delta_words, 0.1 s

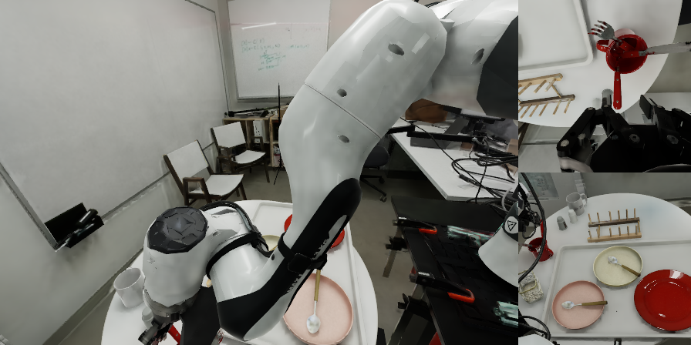R -230 484 264, -34 92 18, -43 2 -90, 52. Camera 670, -3 44 90, 100 7 0

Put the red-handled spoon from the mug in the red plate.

R left 6 up 3 away 9 cw 1 tipleft 2 close 1
